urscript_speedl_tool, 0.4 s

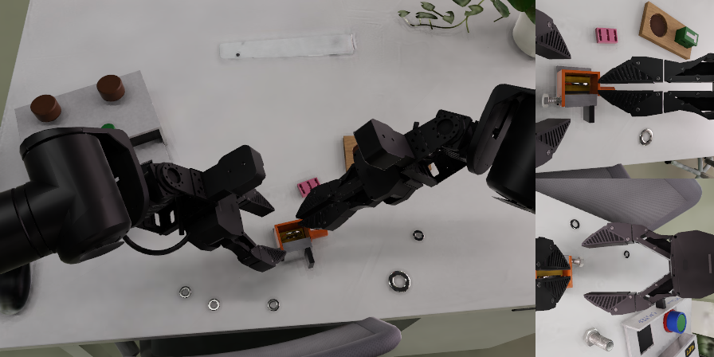R 64 662 282, -68 71 -17, -24 0 97, 8. L 7 685 265, 56 82 14, 24 0 -97, 70. Camera 767, 0 88 47, 100 0 0

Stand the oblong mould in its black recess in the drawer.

speedl(in_tool([0.005, -0.002, -0.040, 0.00, 0.00, 0.00]), a=5) # right
rq_move(234) # right
speedl(in_tool([0.000, -0.003, -0.001, 0.01, 0.00, 0.00]), a=5) # left
rq_move(88) # left
